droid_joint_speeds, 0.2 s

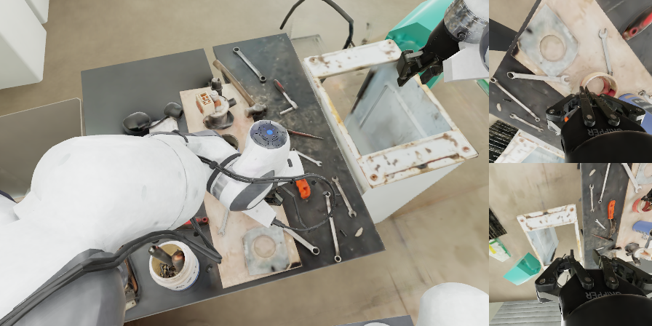R joints 83 -60 -69 -116 -59 96 26, 541 -423 335, 17 -1 -99, 0 100 -1, 49. L joints -27 22 -15 -126 11 148 -12, 408 -73 48, 0 -1 -100, 64 76 -1, 5. Camera 117 8 843, 46 -6 -89, -12 -99 0

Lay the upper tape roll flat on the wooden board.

[0.00, 0.00, 0.00, 0.00, 0.00, 0.00, 0.00, 0.46, 0.01, 0.00, -0.01, 0.00, 0.02, -0.01, -0.01, 1.00]
